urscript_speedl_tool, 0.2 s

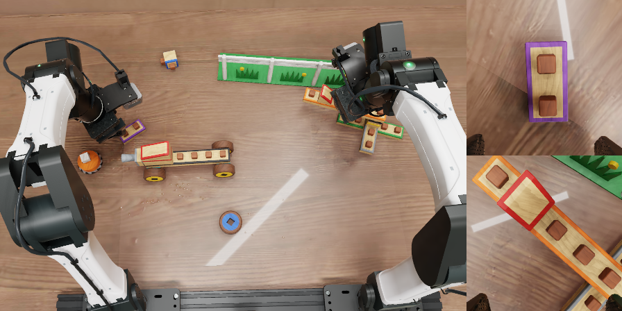R 243 736 381, -5 93 35, 90 -11 43, 58. L -269 819 367, 21 97 14, 55 0 -84, 57. Camera 903, 0 94 33, 100 0 0

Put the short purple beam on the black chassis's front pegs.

speedl(in_tool([0.000, 0.000, 0.000, 0.00, 0.00, 0.00]), a=5) # right
rq_move(99) # right
speedl(in_tool([0.012, 0.019, 0.111, -0.04, -0.02, -0.12]), a=5) # left
rq_move(98) # left
